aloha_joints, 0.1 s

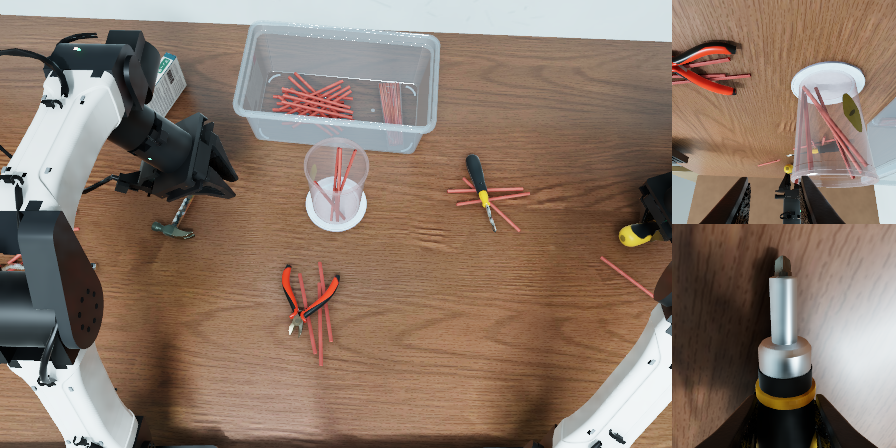R joints -30 134 107 -63 0 38, 380 -481 25, -1 2 -100, -94 -34 0, 29. L joints -2 114 97 -78 36 -88, 360 155 163, -6 -60 -80, 100 -2 -6, 24. Camera 1 -2 858, 40 1 -91, 4 -100 0
[-0.034, 1.988, 1.690, -1.365, 0.630, -1.530, 0.24, -0.532, 2.346, 1.861, -1.104, 0.003, 0.671, 0.28]

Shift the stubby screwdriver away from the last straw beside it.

[0.074, 1.939, 1.641, -1.392, 0.479, -1.396, 0.24, -0.538, 2.348, 1.868, -1.109, 0.003, 0.665, 0.21]
